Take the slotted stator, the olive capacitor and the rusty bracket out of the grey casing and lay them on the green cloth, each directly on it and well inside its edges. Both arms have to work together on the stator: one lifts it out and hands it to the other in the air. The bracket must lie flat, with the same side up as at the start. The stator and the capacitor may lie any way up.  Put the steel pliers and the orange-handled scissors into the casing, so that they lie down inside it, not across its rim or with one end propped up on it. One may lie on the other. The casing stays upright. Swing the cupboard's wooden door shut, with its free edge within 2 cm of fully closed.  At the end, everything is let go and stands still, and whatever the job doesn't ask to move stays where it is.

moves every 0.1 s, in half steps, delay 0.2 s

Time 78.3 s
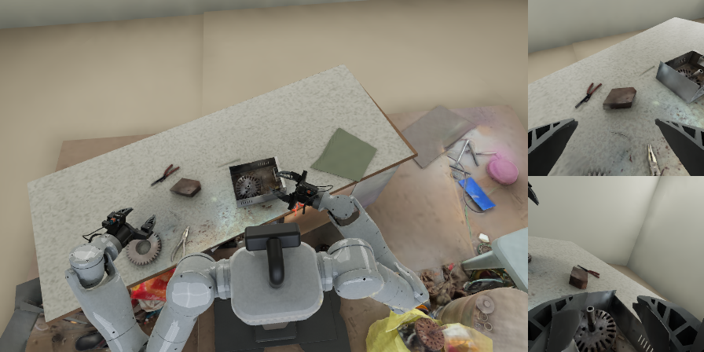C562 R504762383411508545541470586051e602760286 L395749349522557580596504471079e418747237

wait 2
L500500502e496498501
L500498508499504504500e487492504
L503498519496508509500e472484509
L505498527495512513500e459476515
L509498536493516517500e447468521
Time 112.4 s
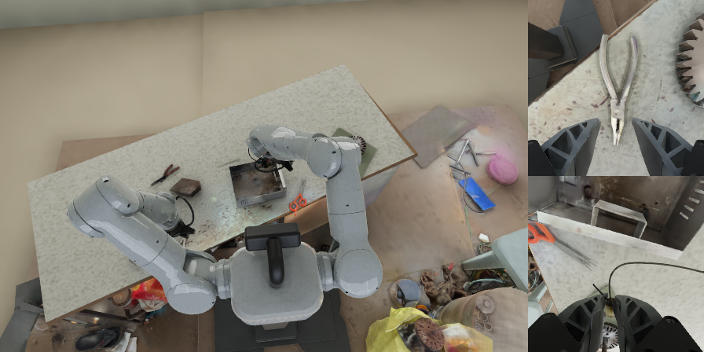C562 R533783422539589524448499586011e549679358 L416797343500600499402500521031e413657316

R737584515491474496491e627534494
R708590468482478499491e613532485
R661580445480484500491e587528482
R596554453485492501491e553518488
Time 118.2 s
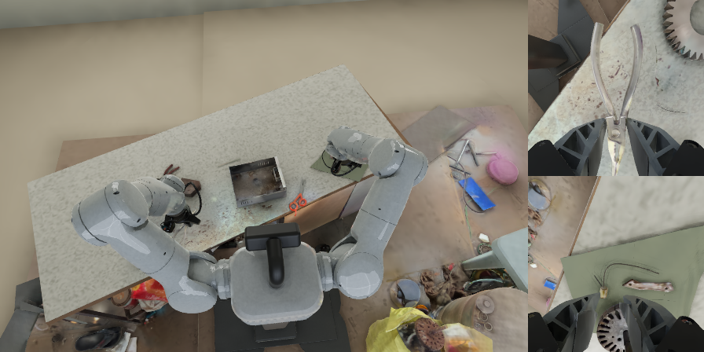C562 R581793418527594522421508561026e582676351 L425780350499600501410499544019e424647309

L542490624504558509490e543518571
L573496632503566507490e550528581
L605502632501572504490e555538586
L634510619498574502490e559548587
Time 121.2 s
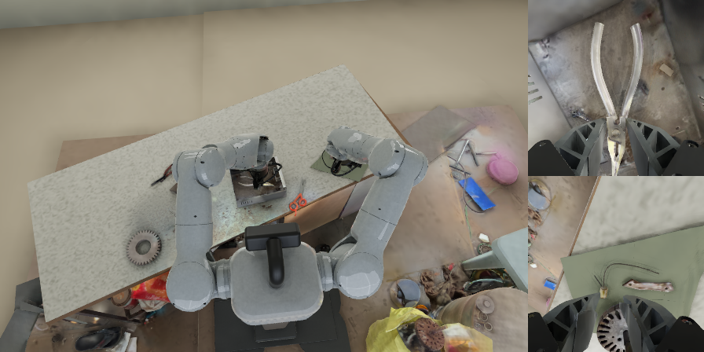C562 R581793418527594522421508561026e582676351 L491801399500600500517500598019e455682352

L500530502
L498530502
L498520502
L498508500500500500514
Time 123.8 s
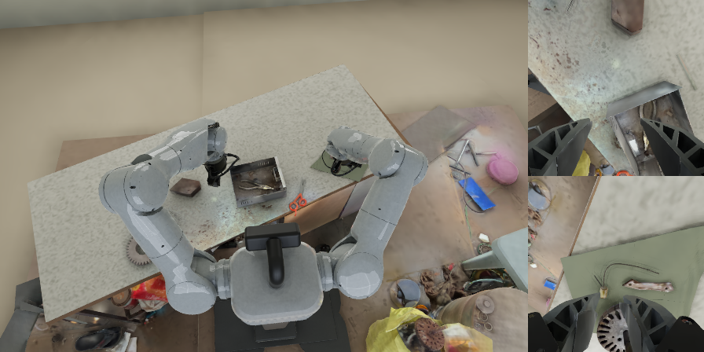C562 R581793418527594522421508561026e582676351 L454758383500600500518500598049e429651321

L453462479
L487488495
hold
hold
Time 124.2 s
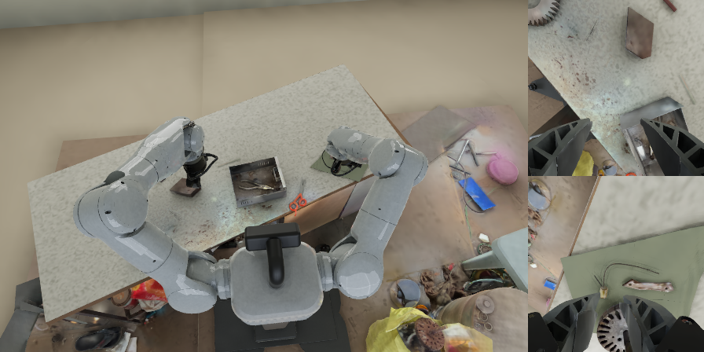C562 R581793418527594522421508561026e582676351 L442748377500600500518500598049e422648309

hold
R435510477490486508500e489498504
R298528415470454527500e465494512
R203530348454430540500e446492518
R309514390471454525500e463496513
R393504423481470513500e476498508
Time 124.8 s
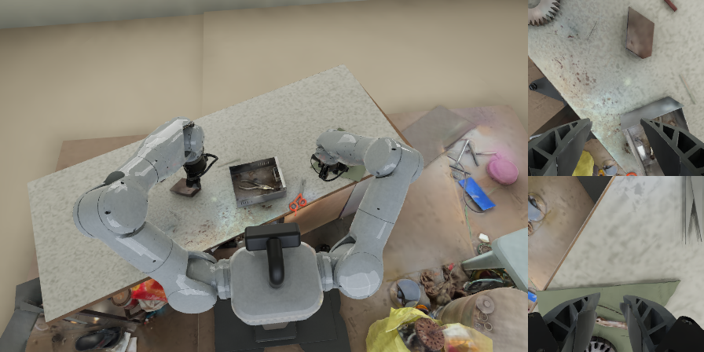C562 R556796407511599512410505542026e578675352 L442748377500600500518500598049e422648309

R449502458491484506500e487500504
R473500483497492504500
hold
hold
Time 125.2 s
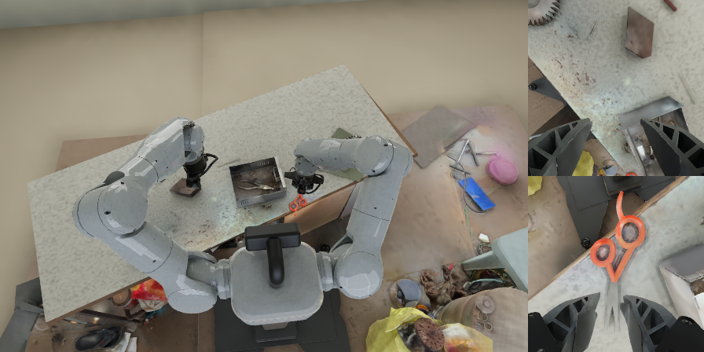C562 R534797392500600500403500523026e572675354 L442748377500600500518500598049e422648309

hold
R498524500e486510510
R493568495500502500500e461530525
R496580489e456538530
R502548488e474524518
R503514496
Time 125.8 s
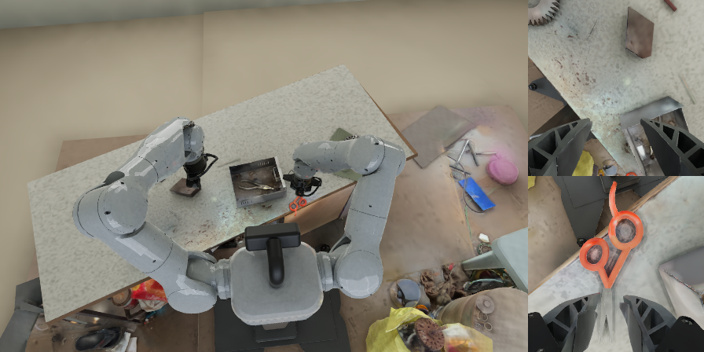C562 R533807392499600500403499524026e569678356 L442748377500600500518500598049e422648309

hold
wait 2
R502506500
R500508500
R500508498
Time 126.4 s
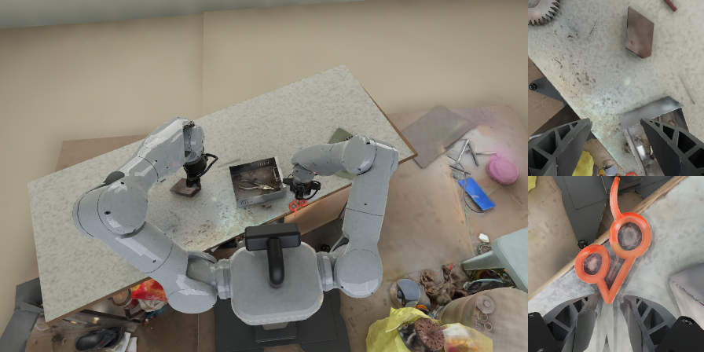C562 R533808391500600500403500524026e567680358 L442748377500600500518500598049e422648309

R500508500
R500508500
R500500500
hold
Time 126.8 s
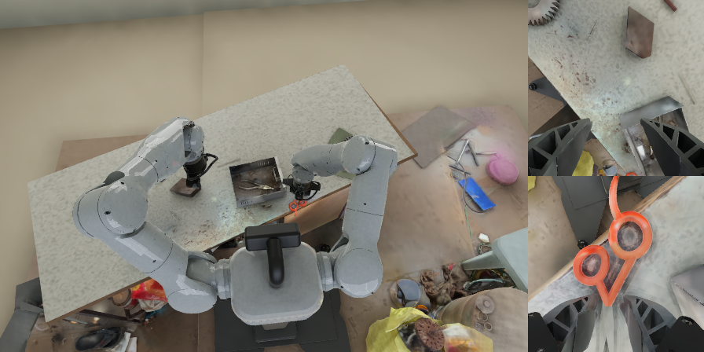C562 R533809391500600500403500524026e566681358 L442748377500600500518500598049e422648309

R500498500
R500496498
hold
R500498500500500500475
R500500500500500500475
R500500500500500500488
R500500500500500500492
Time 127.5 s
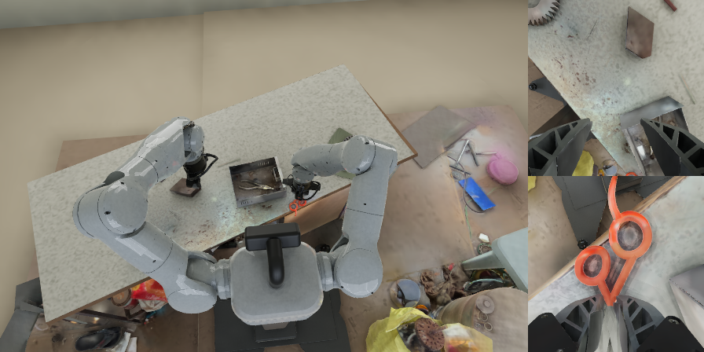C562 R533809391500600500403500524011e566680358 L442748377500600500518500598049e422648309

R500500500500500500492
R500500500500500500492
R498456500
R496412501500502500492
R462400517502514502492
R434414526504524503492
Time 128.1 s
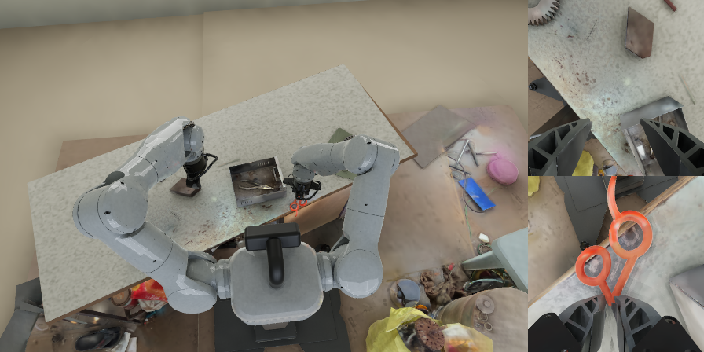C562 R533801390501600499403501525010e566677356 L442748377500600500518500598049e422648309

R417426531504528501492
R412432532502530500492
R410434532502530500492
R410434532504532501492
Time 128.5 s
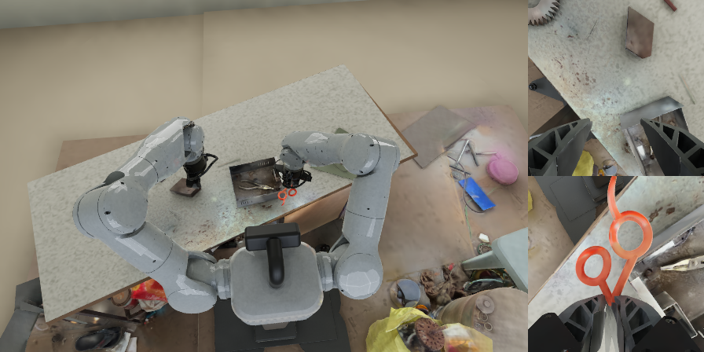C562 R519786395500600499411501545010e562670353 L442748377500600500518500598049e422648309

R443460522504516501492
R478486510
hold
hold
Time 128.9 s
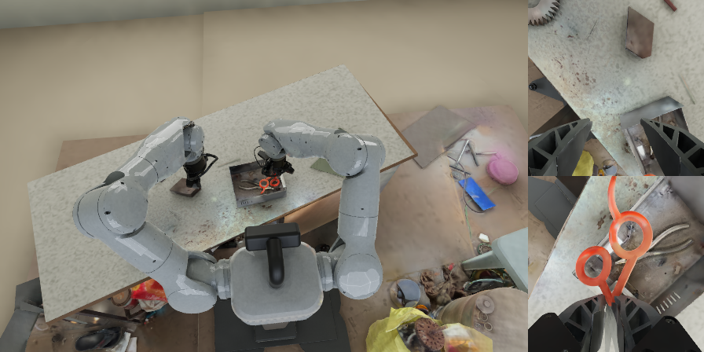C562 R508778399500600500418500557010e555669353 L442748377500600500518500598049e422648309

hold
R489506506500502500492e493510507
R464520520500504498492e474532519
R430538527502508498492e451560531
R410550524500510500492e441576534
R413550510497510504492e446576526
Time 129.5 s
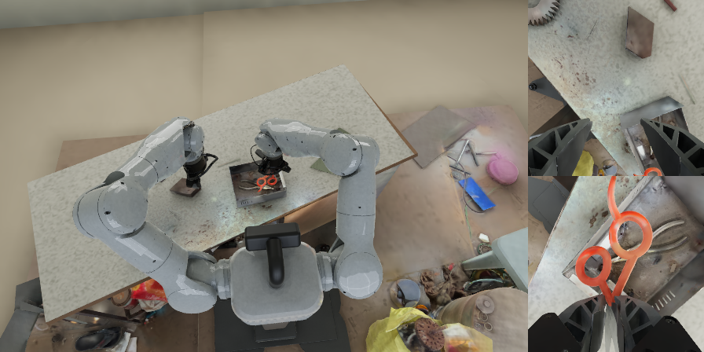C562 R502781403501600502420500560010e550675356 L442748377500600500518500598049e422648309

R436538502497508504492e464554516
R470518498e482526507
R492504499
hold
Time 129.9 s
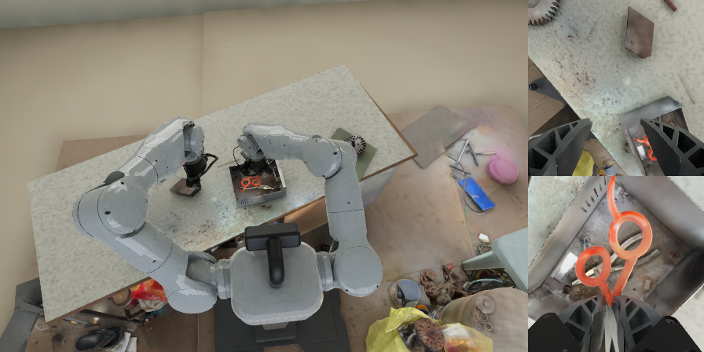C562 R490788404500600500423500564010e542685360 L442748377500600500518500598049e422648309

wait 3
R498510502
R498524500
R500532498
R502534498
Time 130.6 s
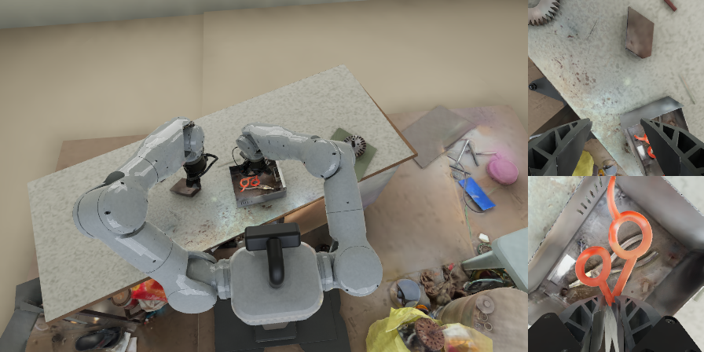C562 R489790404500600500424500565010e542687360 L442748377500600500518500598049e422648309

R502534500
R502532498
R502532498
R502532498
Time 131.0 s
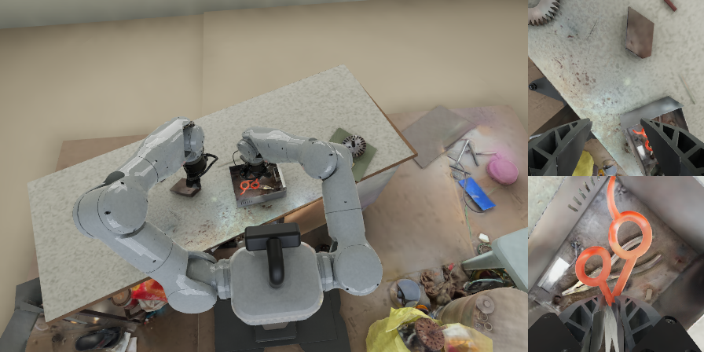C562 R489796404500600500424500564010e541690361 L442748377500600500518500598049e422648309

R502534498
R502534498
R502534498
R502532498
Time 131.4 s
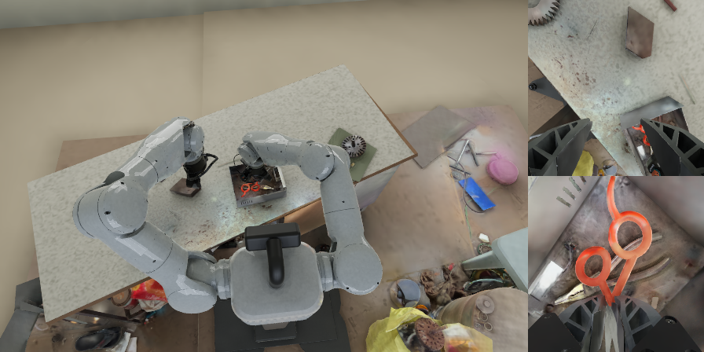C562 R489801404500600500424500565010e540693362 L442748377500600500518500598049e422648309

R502520500500500500514
R502508500500500500514
R502502500500500500511
hold
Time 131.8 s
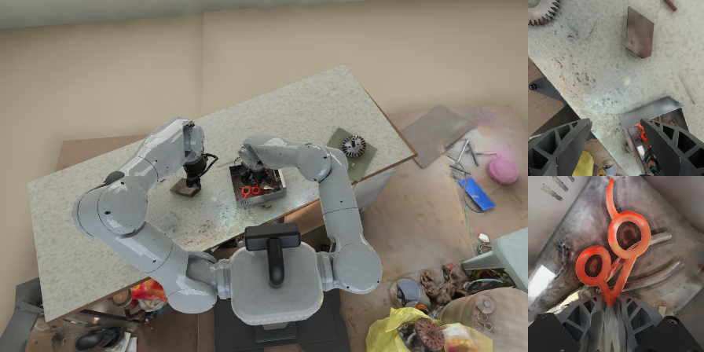C562 R489806404500600500424500565021e539696362 L442748377500600500518500598049e422648309

hold
hold
hold
R500458500
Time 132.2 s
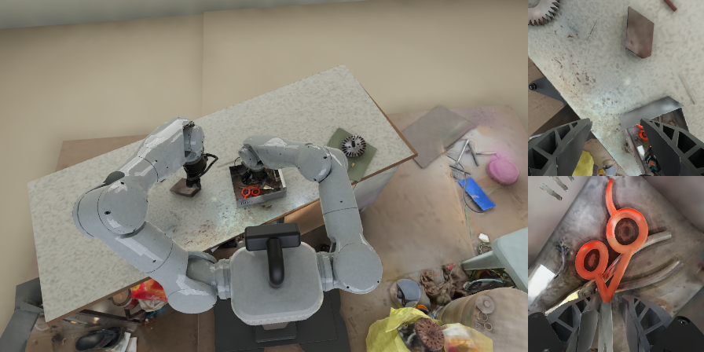C562 R489806404500600500424500565022e540694362 L442748377500600500518500598049e422648309

R500414500
R500386502502500500528
R507386497502500500528
R532400482502500502516
R554412472
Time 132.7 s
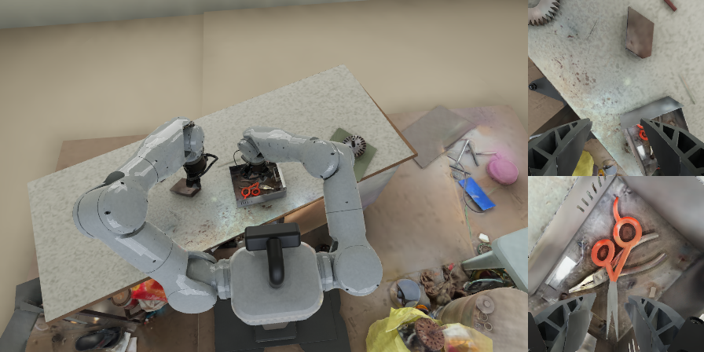C562 R491788403501600499424501565048e545684360 L442748377500600500518500598049e422648309

R568420462
R569424460
R541454477
R513482494
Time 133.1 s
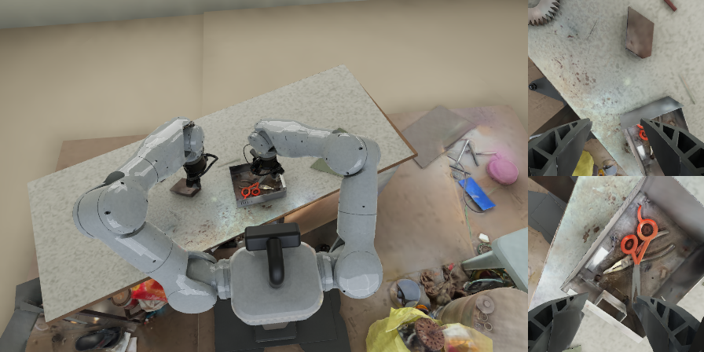C562 R503772396500600500423500564050e556672355 L442748377500600500518500598049e422648309

hold
hold
hold
hold
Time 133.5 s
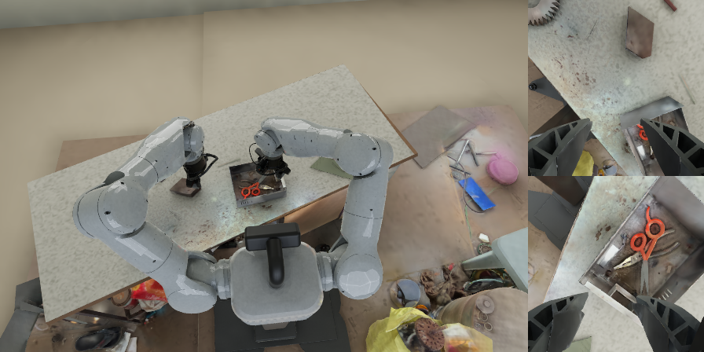C562 R505770395499600500424499564050e560668352 L442748377500600500518500598049e422648309

hold
hold
hold
hold
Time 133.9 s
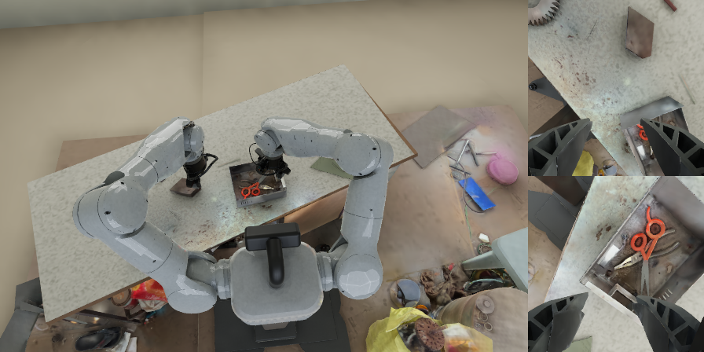C562 R505770395500600500424500565050e560668352 L442748377500600500518500598049e422648309

hold
hold
hold
hold
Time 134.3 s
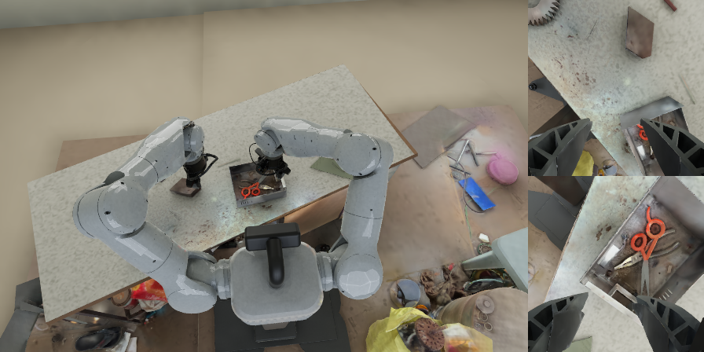C562 R505770395500600500424500565050e560668352 L442748377500600500518500598049e422648309

hold
hold
hold
hold
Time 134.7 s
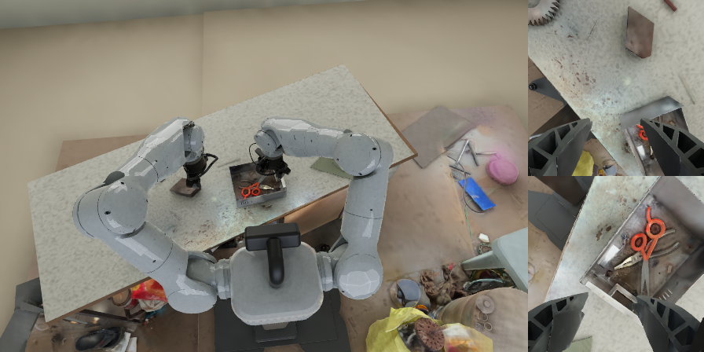C562 R505770395500600500424500565050e560668352 L442748377500600500518500598049e422648309

done
